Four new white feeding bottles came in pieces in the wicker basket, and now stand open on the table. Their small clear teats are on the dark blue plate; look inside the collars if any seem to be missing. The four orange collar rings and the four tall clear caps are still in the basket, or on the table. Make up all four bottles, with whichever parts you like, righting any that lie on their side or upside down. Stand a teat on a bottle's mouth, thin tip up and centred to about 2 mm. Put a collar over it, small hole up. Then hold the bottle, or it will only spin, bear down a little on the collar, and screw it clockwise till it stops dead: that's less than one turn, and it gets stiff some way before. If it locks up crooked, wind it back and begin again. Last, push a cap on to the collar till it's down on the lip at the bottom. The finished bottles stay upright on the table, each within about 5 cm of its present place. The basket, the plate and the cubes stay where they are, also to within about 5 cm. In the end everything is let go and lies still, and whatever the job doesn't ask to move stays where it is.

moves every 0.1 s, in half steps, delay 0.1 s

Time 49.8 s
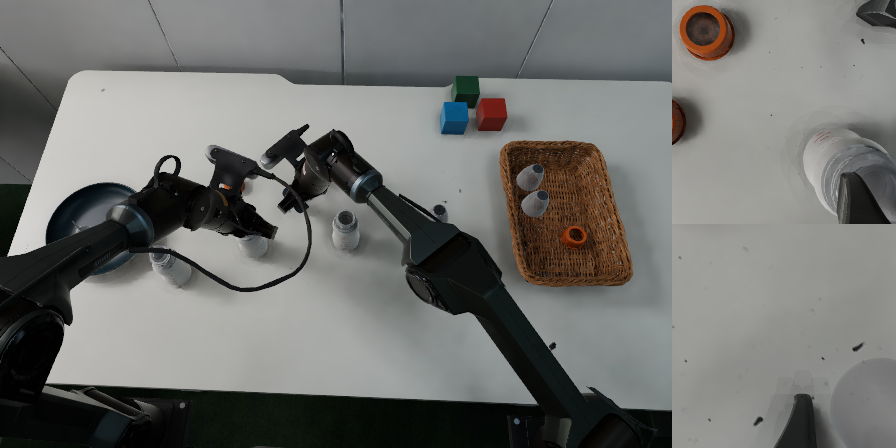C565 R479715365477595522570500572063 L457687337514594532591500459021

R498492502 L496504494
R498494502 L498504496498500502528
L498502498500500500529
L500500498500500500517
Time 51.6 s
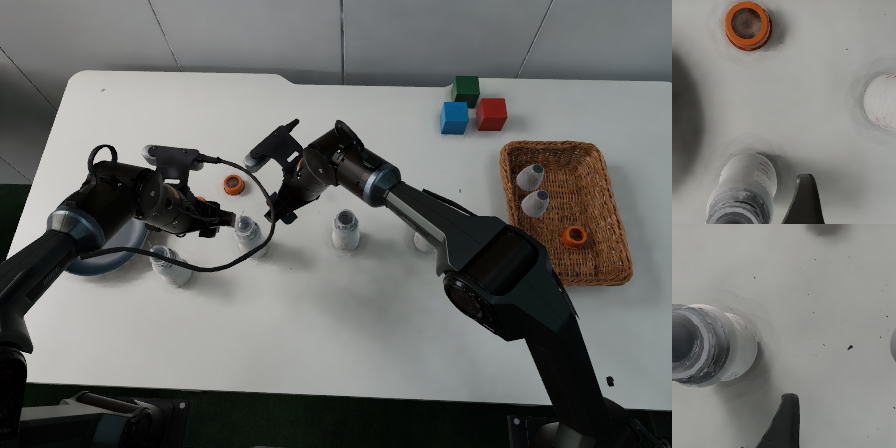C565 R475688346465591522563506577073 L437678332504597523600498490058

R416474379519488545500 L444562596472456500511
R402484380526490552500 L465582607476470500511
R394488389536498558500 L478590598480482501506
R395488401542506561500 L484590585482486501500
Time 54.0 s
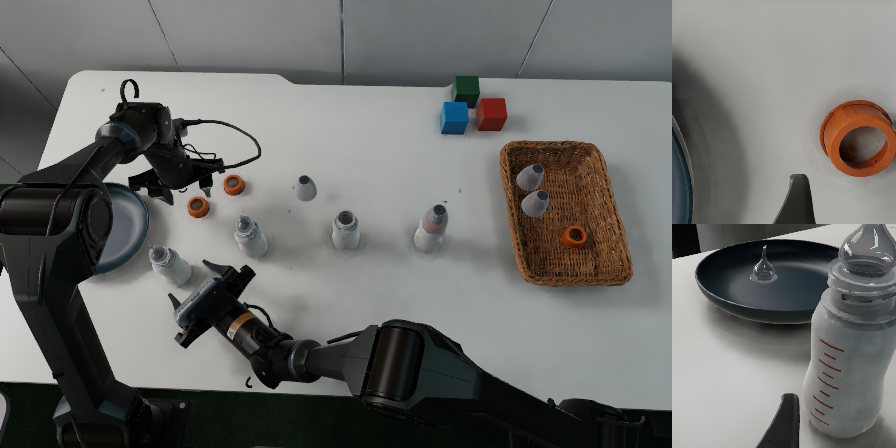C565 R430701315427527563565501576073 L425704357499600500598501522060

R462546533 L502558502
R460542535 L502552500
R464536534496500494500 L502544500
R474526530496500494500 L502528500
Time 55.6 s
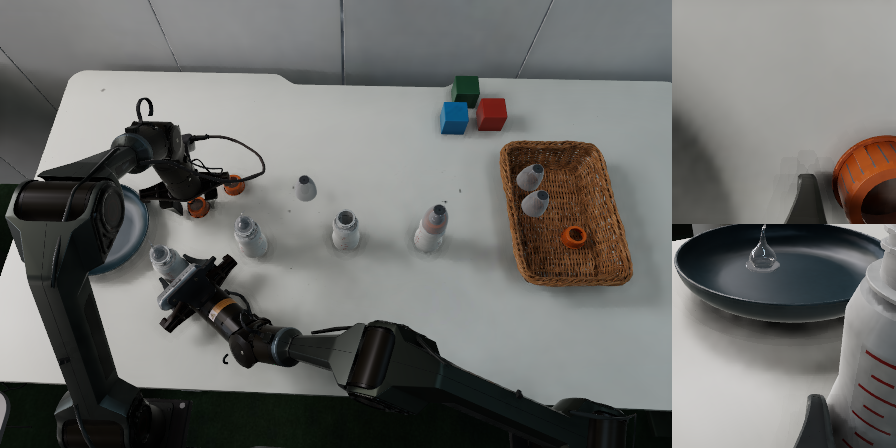C565 R420710323427528562565500576052 L426715357499600500598501522056

R500500500500500500493
R500500500500500500493
R500500500500500500479
hold
hold
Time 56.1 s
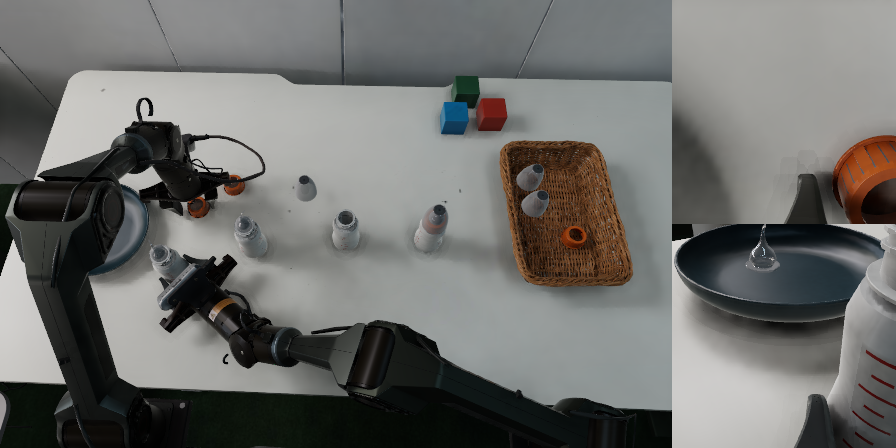C565 R420710323427528562565500576052 L426715357499600500598501522056

hold
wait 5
L500500500500500500476
L500500500500500500476
L500500500502500500488
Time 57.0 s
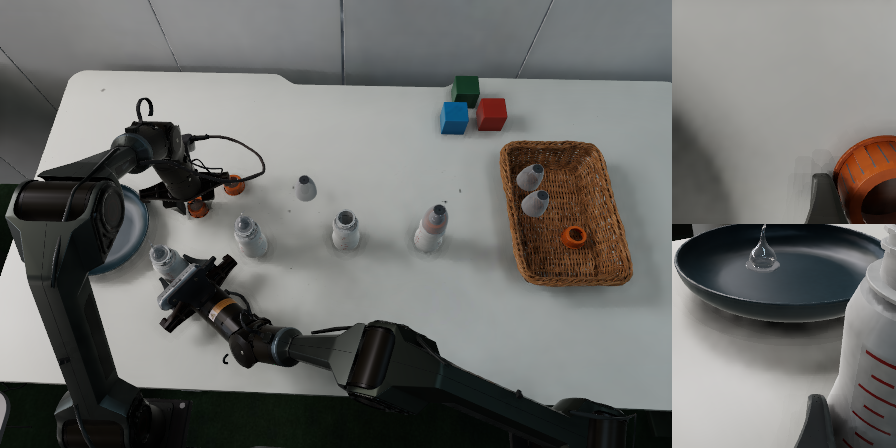C565 R420710323427528562565500576052 L426715357499600500598501522041

L500500500500500500494
L500500500500500500494
L500500500500500500494
L500500500500500500504
hold
L500468498500498500500
L500438498500496500500
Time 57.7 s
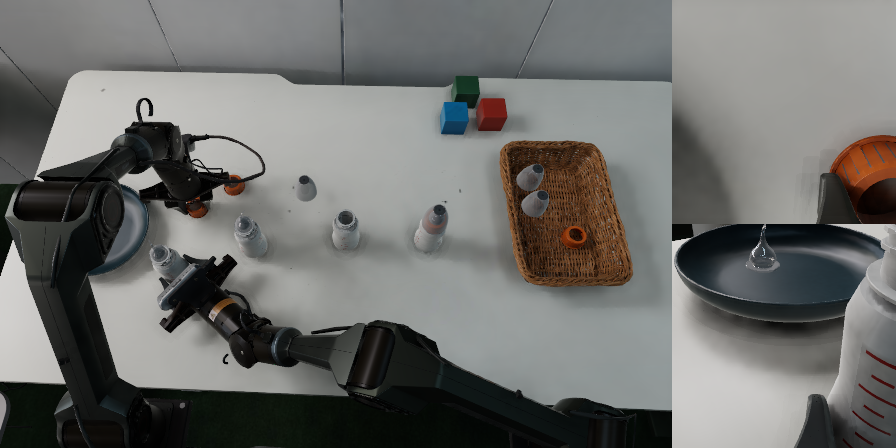C565 R420710323427528562565500576051 L426714357499600500598501522038

L501410484502466500500
L502394468504438498500
L501396456504416496500
L502408444504408494500
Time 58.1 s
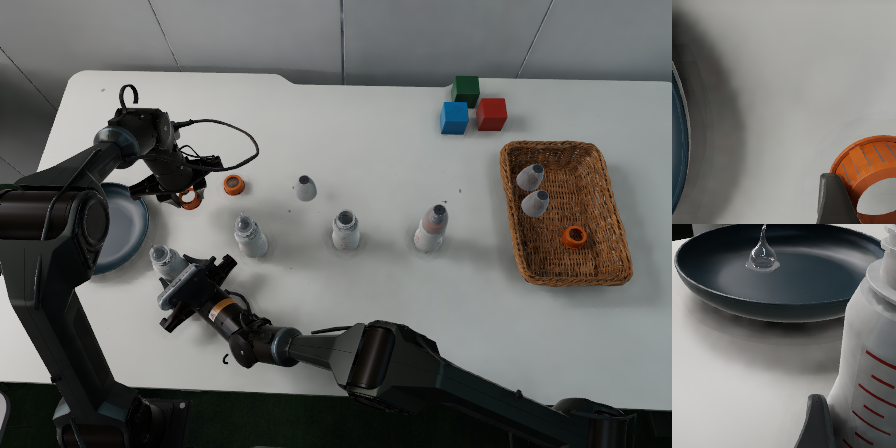C565 R420710323427528562565500576051 L425701355499600503591499542038

L502420436502404494500
L502428434501402492500
L501436432499402492500
L503440430499402492500
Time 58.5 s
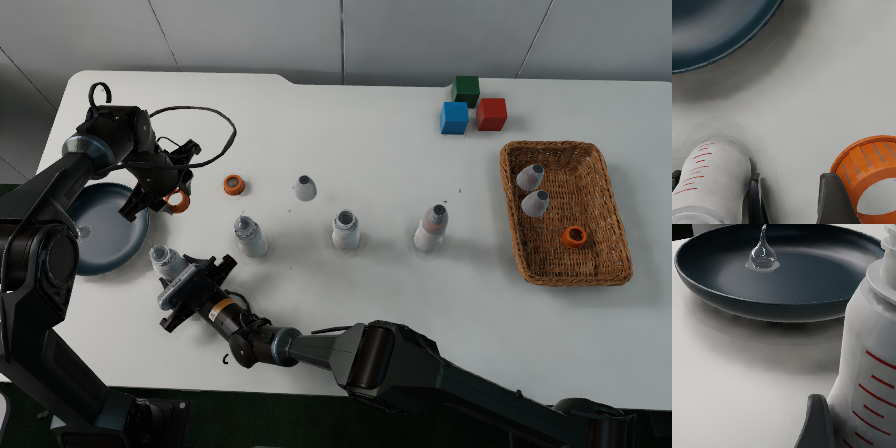C565 R420710323427528562565500576051 L425687346499600506556496583038

L503450426497402492500
L503458422495402492500
L503470424493408492500
L503480426491412493500
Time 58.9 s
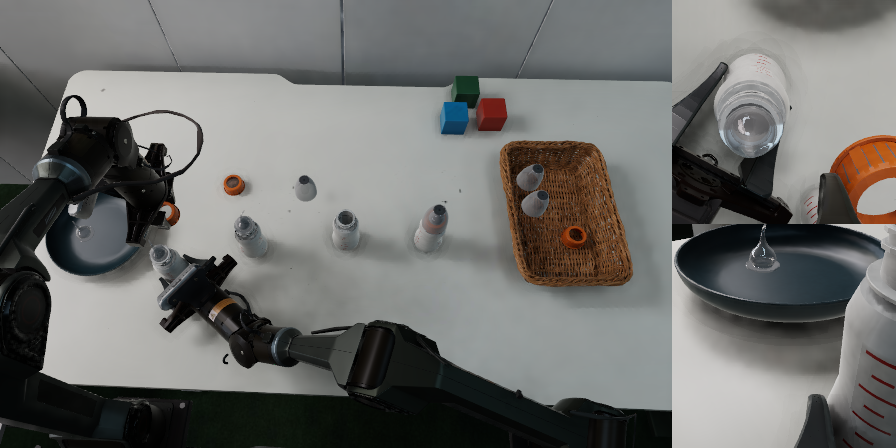C565 R420710323427528562565500576051 L425679335499600506504494600038

L502490440492432495500
L503498452490448497500
L504500470492470499500
L503498482496486498500
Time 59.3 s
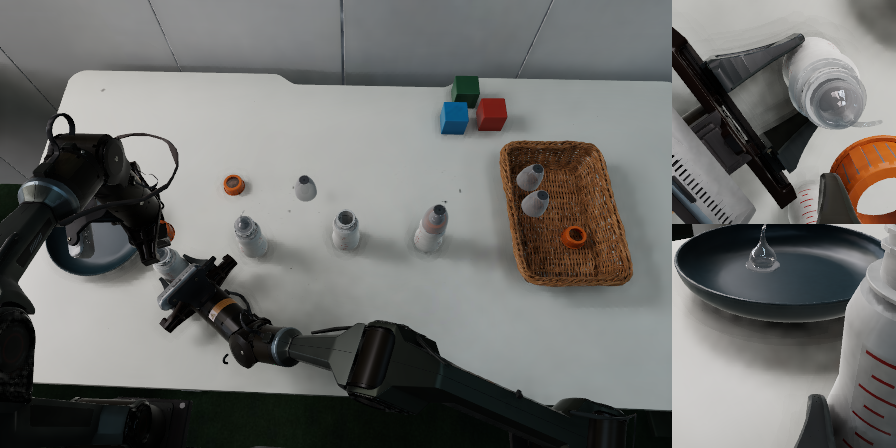C565 R420710323427528562565500576051 L425677326499600503467497594038

L503498490496494498500
L503496492
L504498494
L504498494
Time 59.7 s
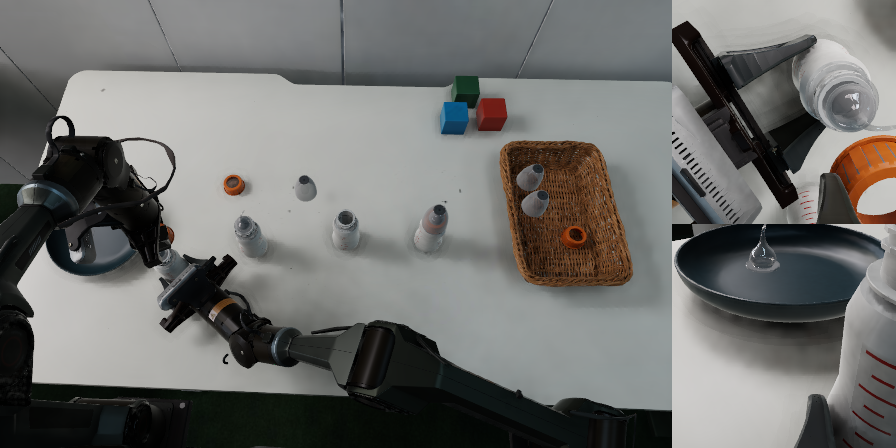C565 R420710323427528562565500576051 L425677325499600502463498593038

L502498496
L502498498
hold
hold
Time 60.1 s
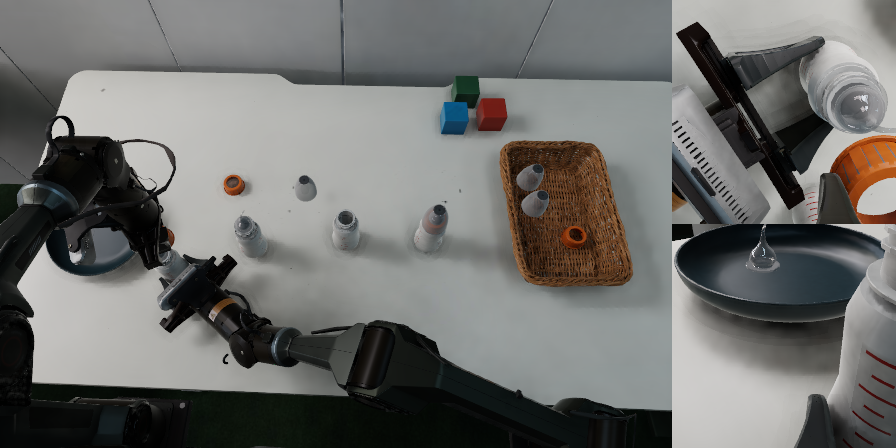C565 R420710323427528562565500576051 L425677324500600500463500593038

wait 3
L484502495502494500500
L465508488502486500500
L467528488502486500500
L477548491500492502500
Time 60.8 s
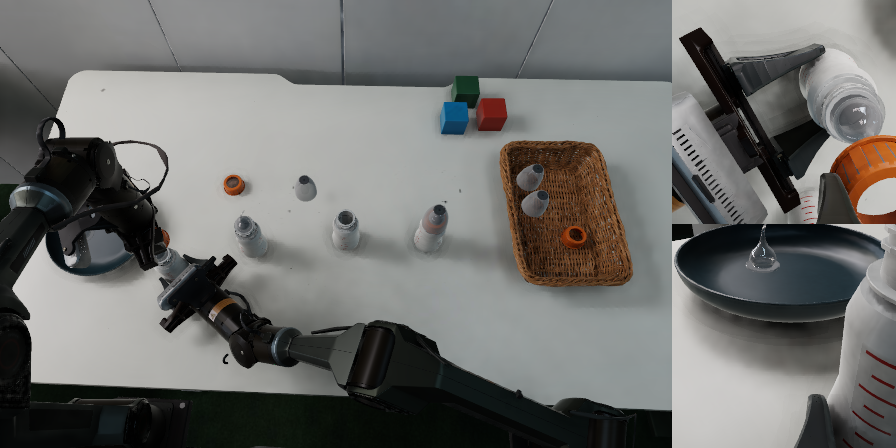C565 R420710323427528562565500576051 L422677323500600500458500591038

L490550499
L494550500
L496536500
L496524498
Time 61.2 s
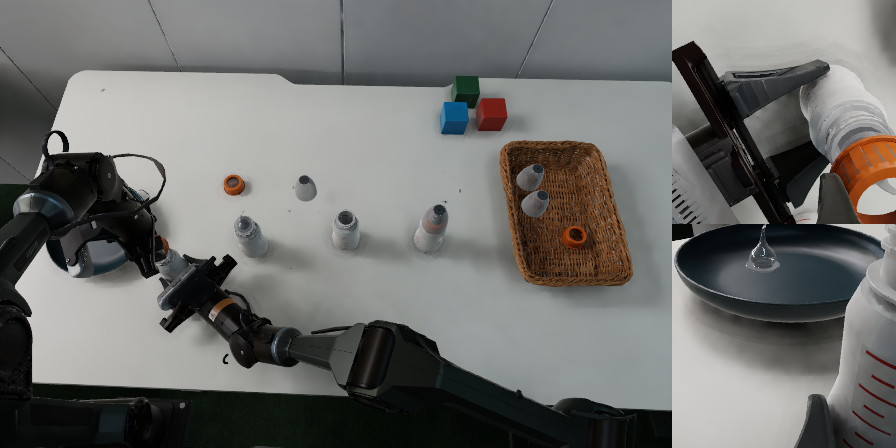C565 R420710323427528562565500576051 L421683323500600502457499590038

L496514498
L496512496
L496512496
L496512496
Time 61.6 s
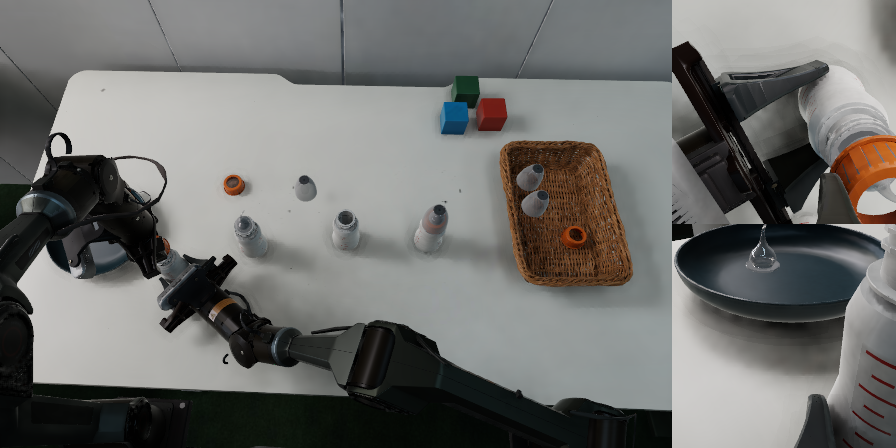C565 R420710323427528562565500576051 L421684323500600502457498590038

L496510496
L498506498
hold
hold
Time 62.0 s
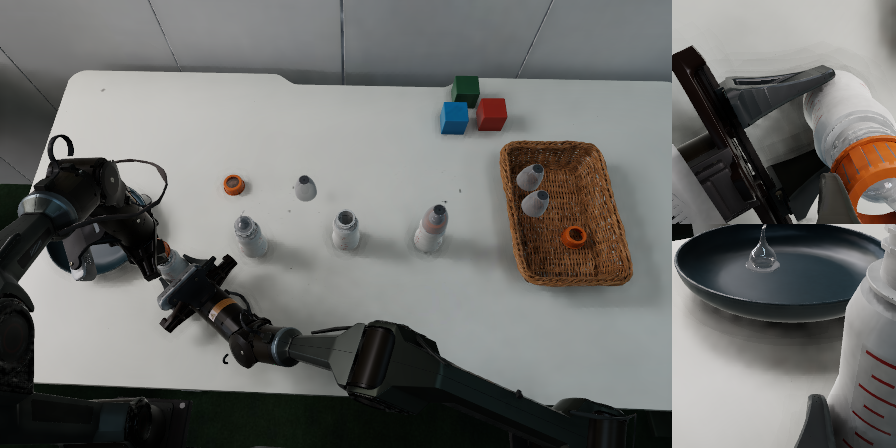C565 R420710323427528562565500576051 L421686322500600501456499590038

hold
L500508500
L500516500
L500520500
L500520500
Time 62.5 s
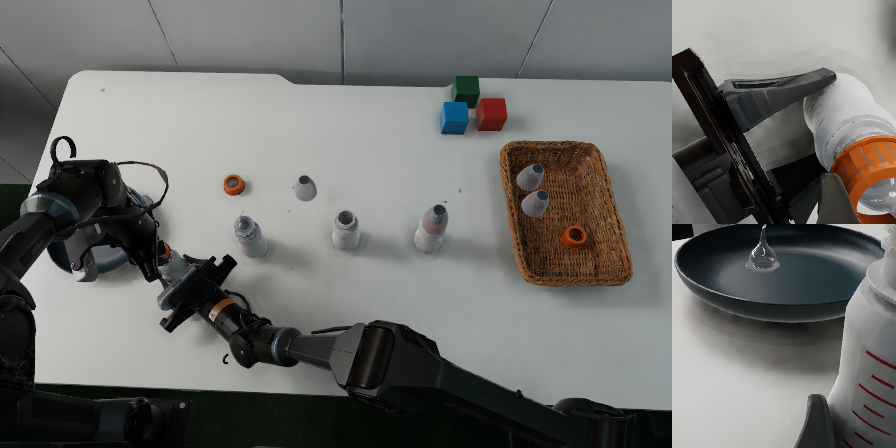C565 R420710323427528562565500576051 L421687322500600500456500590038

L502522500
L502524498
L502518498
L502512496
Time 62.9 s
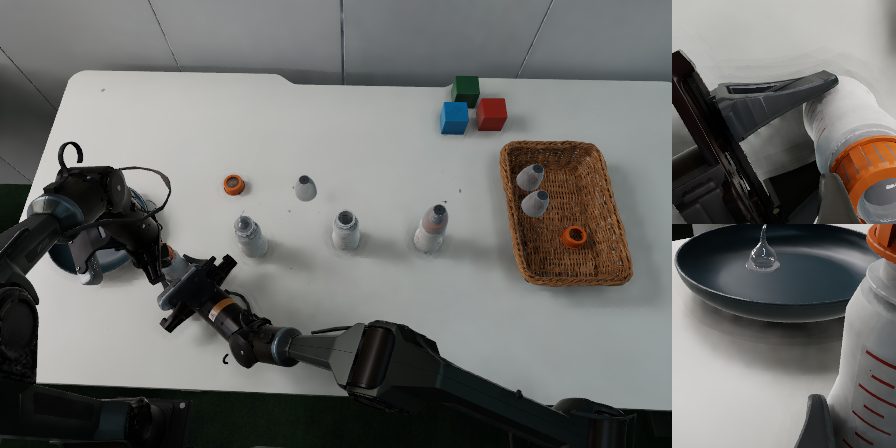C565 R420710323427528562565500576051 L421691322500600501456499590038

L502504498
L502504496
L502504496
L502504496
L502504496
L502504496
L500504496
L500506496498546500490
L500506496498592502490
L502504496498630502490
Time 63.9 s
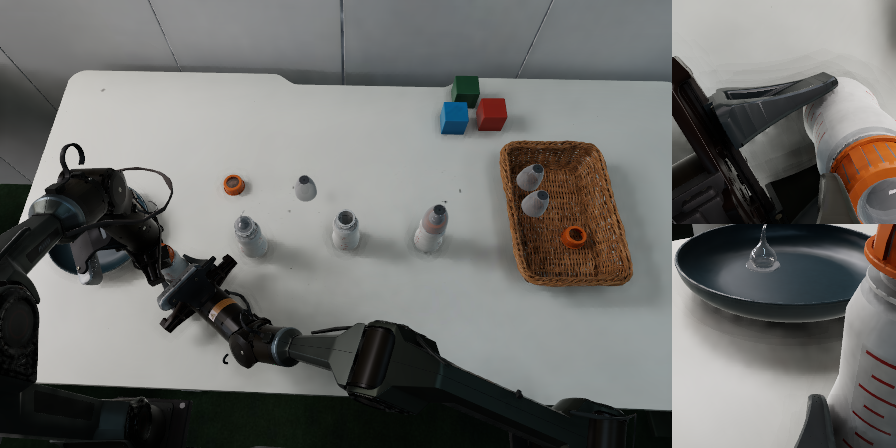C565 R420710323427528562565500576051 L421691322500600502466498594038

L502504496498642504490
L502504496498646504490
L502506496498646504490
L500506496498648504490
